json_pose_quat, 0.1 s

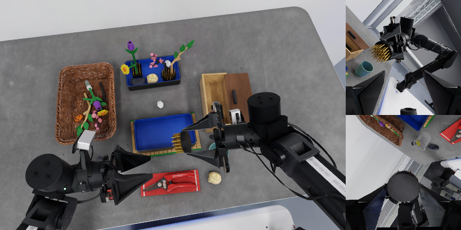R 284 -57 228, 10 94 -31, -83 -9 -55, 56. L 232 45 259, 3 -100 -3, -64 -5 76, 69. Camera 161 0 743, 36 -5 -93, -13 -99 0
{"right": {"position": [0.284, -0.057, 0.228], "rotation": [0.534, -0.699, 0.411, 0.241], "gripper": 0.056}, "left": {"position": [0.232, 0.045, 0.259], "rotation": [0.649, 0.679, -0.236, 0.248], "gripper": 0.069}}

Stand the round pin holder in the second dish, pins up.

{"right": {"position": [0.270, -0.047, 0.243], "rotation": [0.569, -0.687, 0.362, 0.270], "gripper": 0.016}, "left": {"position": [0.230, 0.040, 0.266], "rotation": [0.659, 0.669, -0.226, 0.259], "gripper": 0.070}}
